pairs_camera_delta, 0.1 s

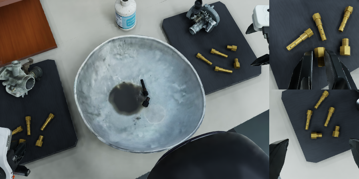R 272 -97 672, -52 33 79, 0 -92 39, 80. L -257 121 658, 10 -37 93, 99 13 -5, 14. Camera 690, 0 -37 -93

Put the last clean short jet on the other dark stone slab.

R: position x=+0 y=+0 z=+0 rotation rx=-0.1 ry=+0.1 rz=+0.0 grip=+1 | L: position x=-1 y=+2 z=+0 rotation rx=-0.3 ry=+0.0 rz=-0.4 grip=+12
